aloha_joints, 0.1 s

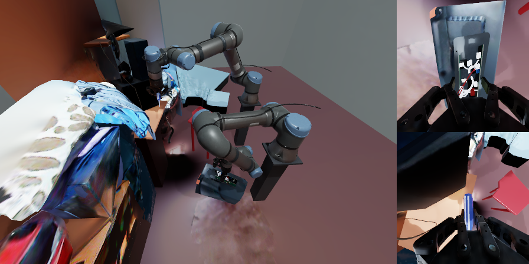R joints -55 -128 -61 -87 70 114, 722 -68 717, 12 -33 -94, -98 -19 -5, 24. L joints -78 -177 -136 44 90 42, 276 226 173, 0 0 -100, -51 -86 0, 68. Camera 501 827 1183, -3 -75 -66, -100 5 0
[-1.358, -3.093, -2.381, 0.761, 1.573, 0.730, 0.78, -0.964, -2.231, -1.061, -1.512, 1.227, 1.993, 0.27]

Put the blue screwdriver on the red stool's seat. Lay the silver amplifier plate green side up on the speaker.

[-1.359, -3.080, -2.389, 0.757, 1.573, 0.728, 0.78, -0.964, -2.231, -1.061, -1.512, 1.227, 1.993, 0.00]
